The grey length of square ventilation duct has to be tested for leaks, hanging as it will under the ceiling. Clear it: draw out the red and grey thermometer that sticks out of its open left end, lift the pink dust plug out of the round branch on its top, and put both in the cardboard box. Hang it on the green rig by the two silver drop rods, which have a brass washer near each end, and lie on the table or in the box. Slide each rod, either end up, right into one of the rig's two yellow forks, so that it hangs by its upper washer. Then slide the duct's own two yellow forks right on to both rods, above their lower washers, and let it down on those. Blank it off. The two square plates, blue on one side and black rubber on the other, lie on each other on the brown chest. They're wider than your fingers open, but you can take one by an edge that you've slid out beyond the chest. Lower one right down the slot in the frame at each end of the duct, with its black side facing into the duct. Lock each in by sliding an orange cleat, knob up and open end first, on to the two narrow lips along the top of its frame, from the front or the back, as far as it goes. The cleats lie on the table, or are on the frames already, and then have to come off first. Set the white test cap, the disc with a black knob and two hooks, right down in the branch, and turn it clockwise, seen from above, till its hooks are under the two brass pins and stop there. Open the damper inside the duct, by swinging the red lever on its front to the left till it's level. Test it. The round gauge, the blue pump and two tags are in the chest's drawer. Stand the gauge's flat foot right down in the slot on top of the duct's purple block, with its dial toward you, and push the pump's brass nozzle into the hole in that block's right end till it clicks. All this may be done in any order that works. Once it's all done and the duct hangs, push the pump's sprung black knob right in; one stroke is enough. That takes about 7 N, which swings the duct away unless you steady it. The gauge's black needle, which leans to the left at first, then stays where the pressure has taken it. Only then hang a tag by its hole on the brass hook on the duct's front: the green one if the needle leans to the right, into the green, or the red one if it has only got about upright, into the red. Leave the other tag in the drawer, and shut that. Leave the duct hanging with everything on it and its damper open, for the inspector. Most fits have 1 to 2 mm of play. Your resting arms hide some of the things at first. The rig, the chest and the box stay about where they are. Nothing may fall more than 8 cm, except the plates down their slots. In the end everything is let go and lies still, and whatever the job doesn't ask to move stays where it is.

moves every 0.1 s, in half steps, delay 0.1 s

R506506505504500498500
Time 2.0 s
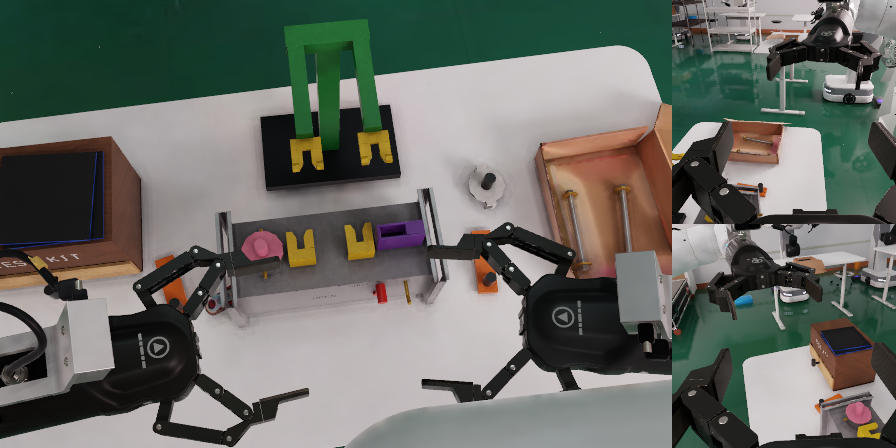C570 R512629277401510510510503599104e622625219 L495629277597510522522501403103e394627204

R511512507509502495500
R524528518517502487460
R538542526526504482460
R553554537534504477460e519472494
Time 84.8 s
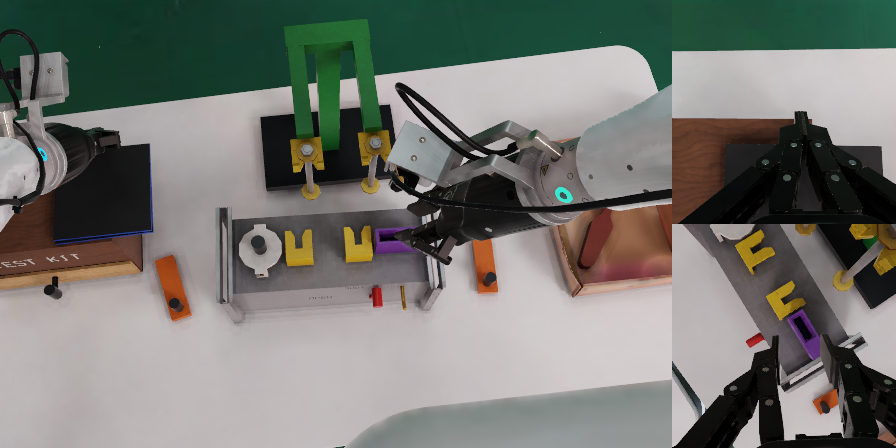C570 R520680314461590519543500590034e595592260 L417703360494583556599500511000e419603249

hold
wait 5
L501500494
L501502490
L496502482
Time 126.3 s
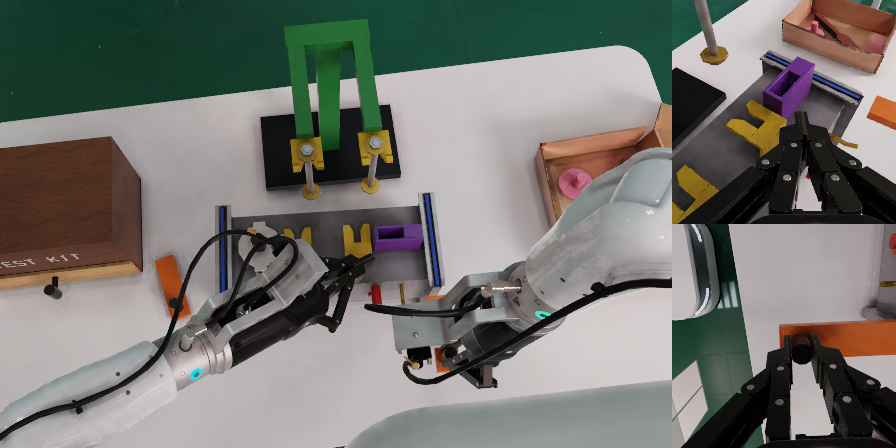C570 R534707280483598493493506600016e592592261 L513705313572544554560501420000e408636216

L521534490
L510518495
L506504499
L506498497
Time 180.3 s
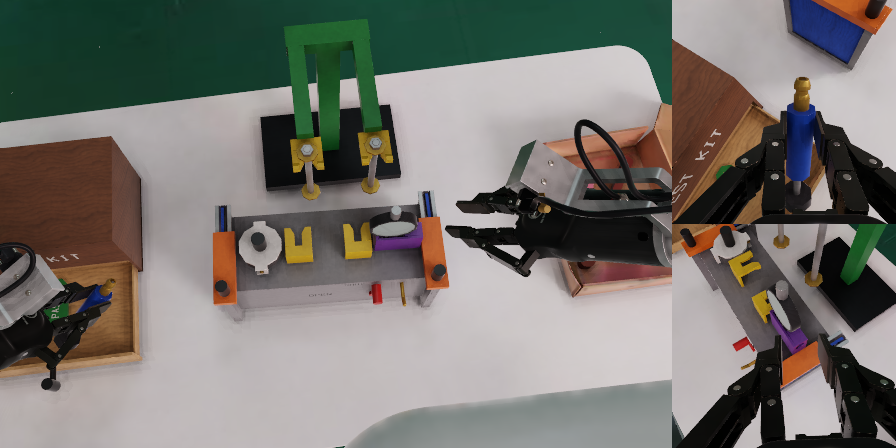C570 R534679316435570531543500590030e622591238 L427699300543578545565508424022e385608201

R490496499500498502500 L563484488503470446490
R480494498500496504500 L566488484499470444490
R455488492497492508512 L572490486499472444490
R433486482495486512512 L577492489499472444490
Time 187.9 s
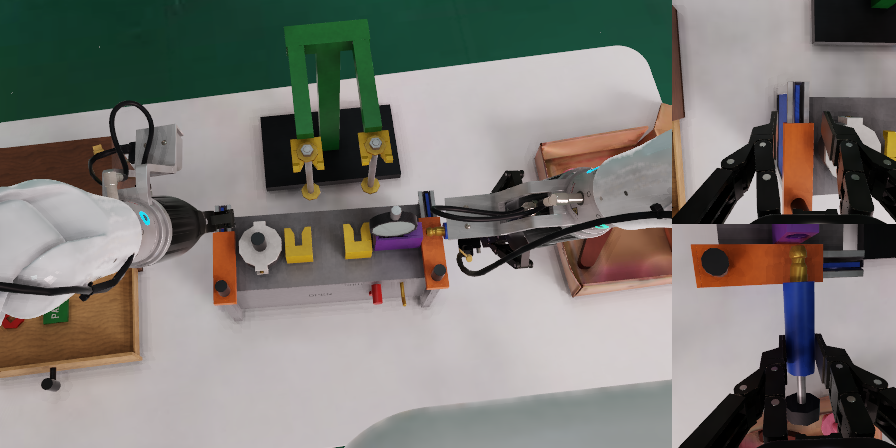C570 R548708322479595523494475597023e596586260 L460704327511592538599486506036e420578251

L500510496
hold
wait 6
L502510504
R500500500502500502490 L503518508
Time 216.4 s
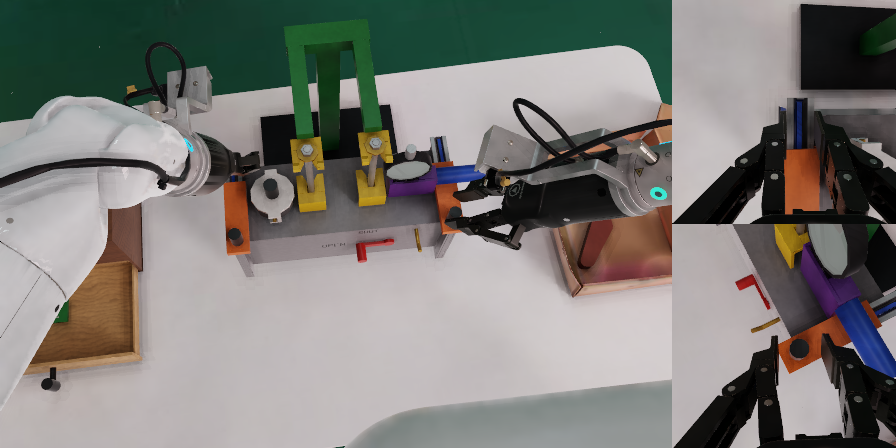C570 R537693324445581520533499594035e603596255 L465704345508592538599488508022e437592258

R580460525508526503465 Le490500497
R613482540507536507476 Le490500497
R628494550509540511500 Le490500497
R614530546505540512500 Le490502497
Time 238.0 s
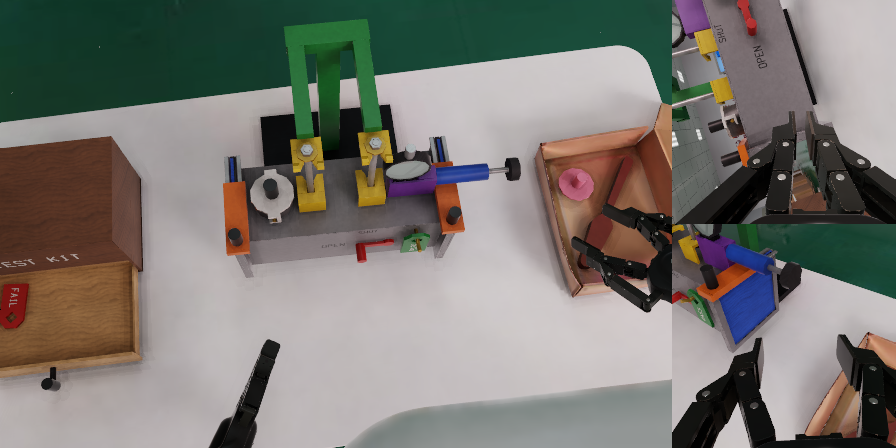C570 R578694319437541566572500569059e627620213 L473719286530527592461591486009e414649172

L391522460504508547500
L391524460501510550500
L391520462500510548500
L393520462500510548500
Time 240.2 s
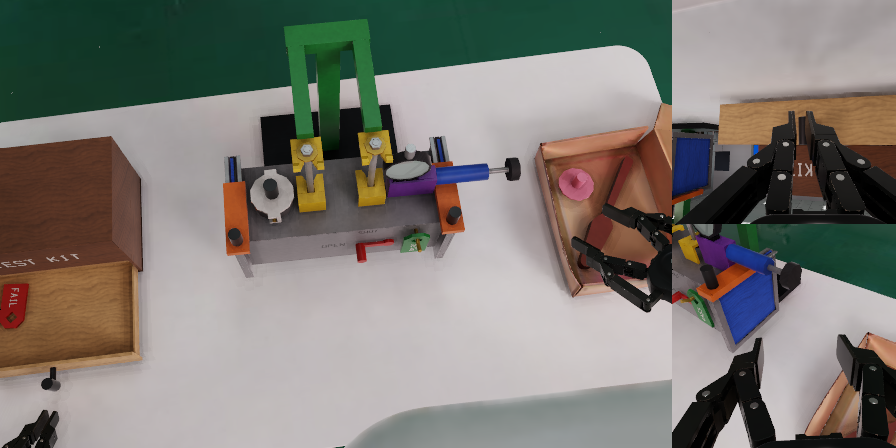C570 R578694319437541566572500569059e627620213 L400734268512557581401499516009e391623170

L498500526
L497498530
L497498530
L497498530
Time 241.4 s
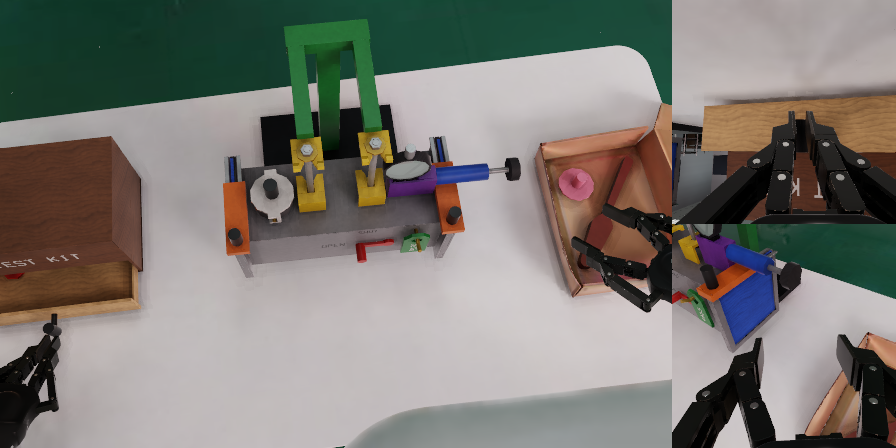C570 R578694319437541566572500569059e627620213 L397735296512558581401499515009e392627186

L498490562
L502490546
L503492530
L504492526
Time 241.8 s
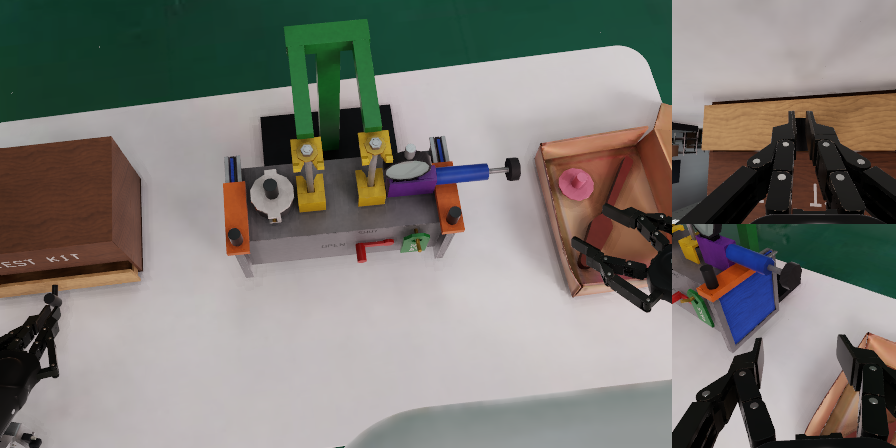C570 R578694319437541566572500569059e627620213 L396735306512557581401499515009e393629193

L505494516
L505494510
L505494507
L505494507
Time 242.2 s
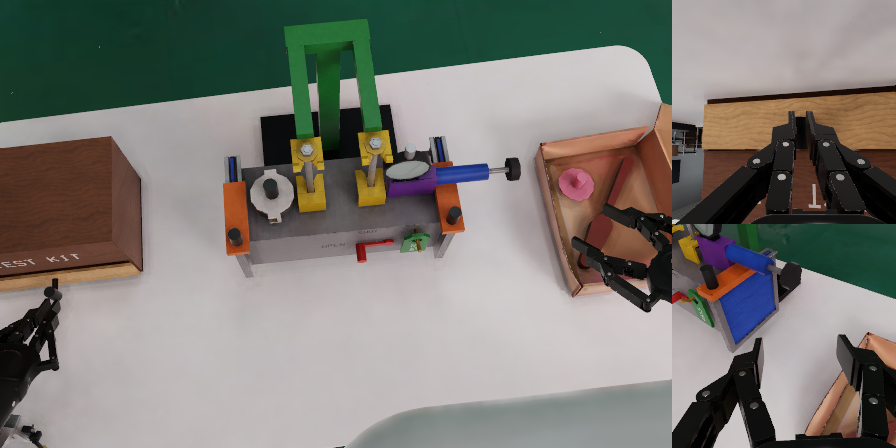C570 R578694319437541566572500569059e627620213 L396735307512557581401498515009e394629194

L506496505
L506496505
L504496504
L504498502
L505490488
L506484476
L502476450498502498540
L491474427496500500540
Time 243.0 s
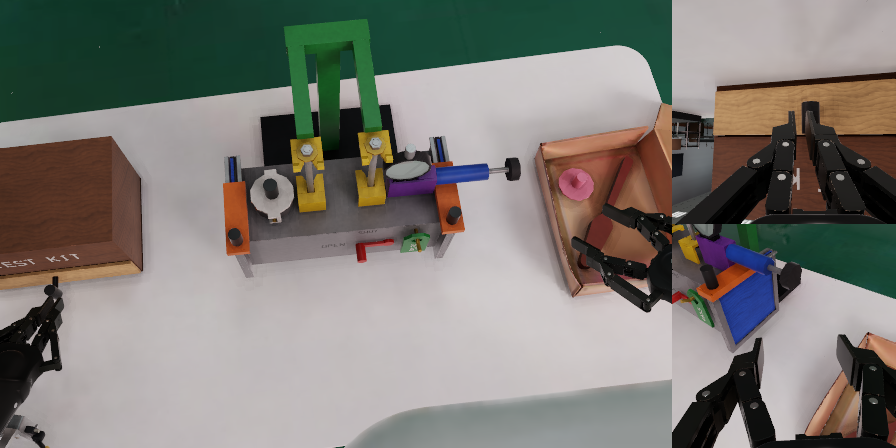C570 R578694319437541566572500569059e627620213 L399730305514555582401501517021e392626190

L482484434496498504539
L485498448494498501520
L489508467496498502509
L487506483
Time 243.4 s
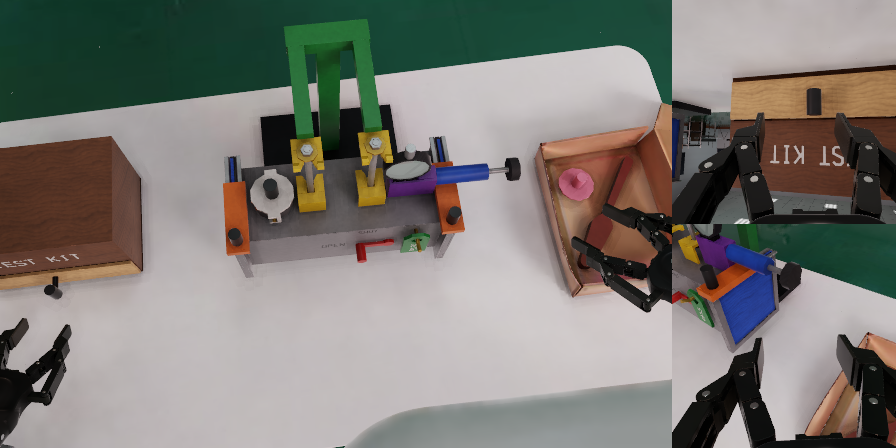C570 R578694319437541566572500569059e627620213 L398726297514555582401500517058e388621184

L493508489
L495508491
L493508493
L493508493
L495506493
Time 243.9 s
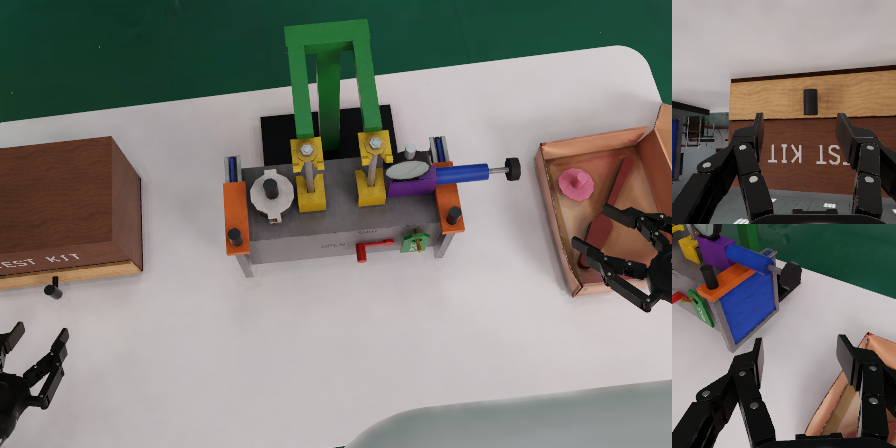C570 R578694319437541566572500569059e627620213 L398726296513556582401499516059e388620183

L496504496
L498502498
hold
hold
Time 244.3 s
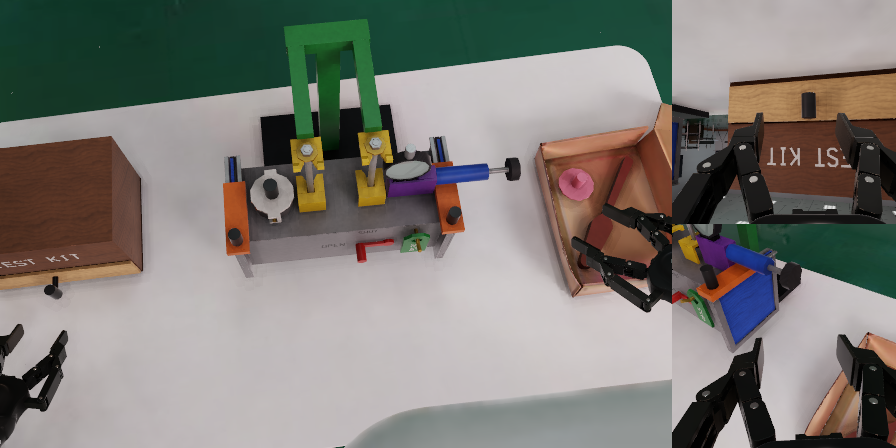C570 R578694319437541566572500569059e627620213 L397727295513556582401499516059e388620183

hold
hold
hold
hold
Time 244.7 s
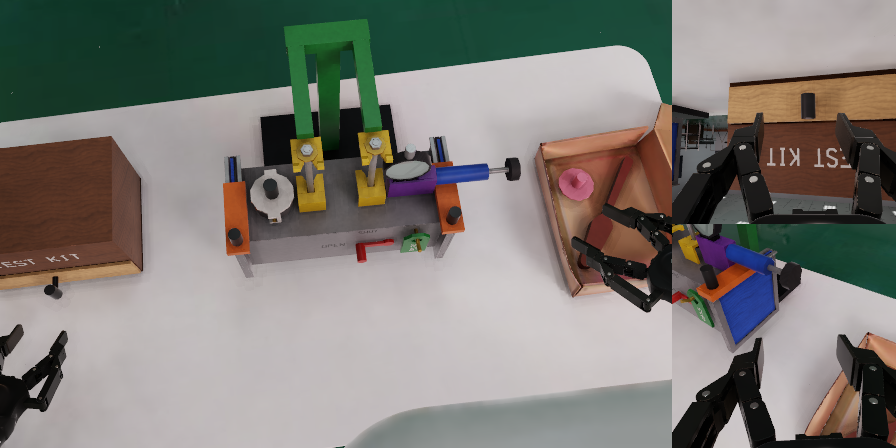C570 R578694319437541566572500569059e627620213 L397727295513556582401499516059e388620183

hold
hold
hold
hold
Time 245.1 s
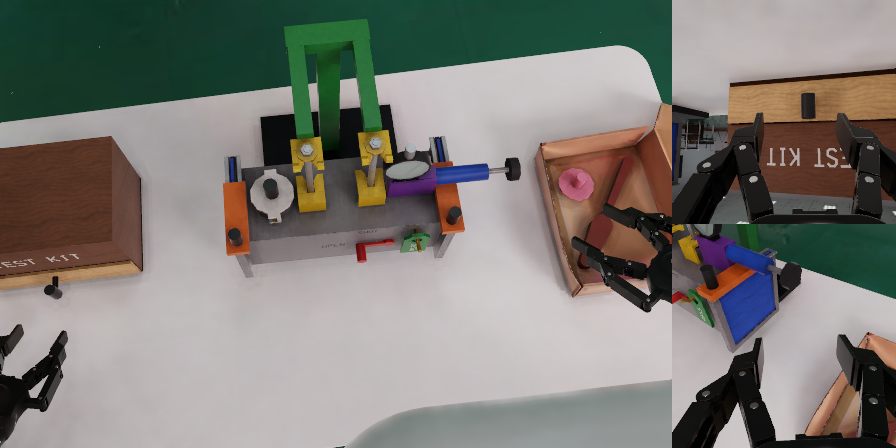C570 R578694319437541566572500569059e627620213 L397727295513556582401499516059e388620183

hold
hold
hold
hold
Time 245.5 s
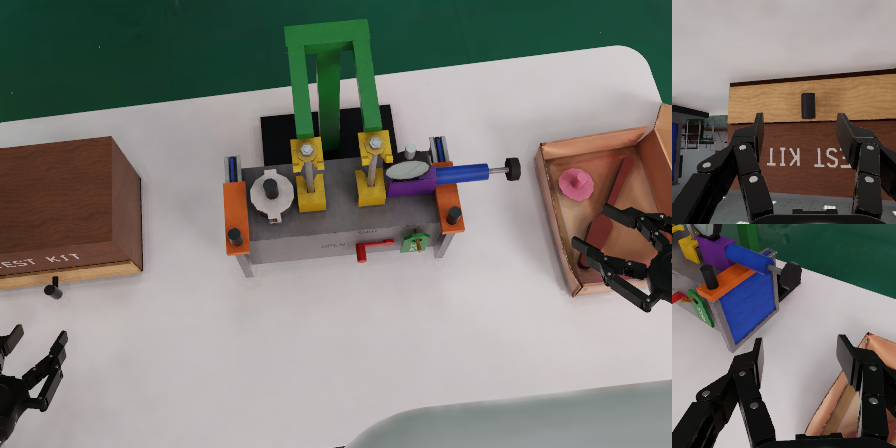C570 R578694319437541566572500569059e627620213 L397727295513556582401499516059e388620183

done
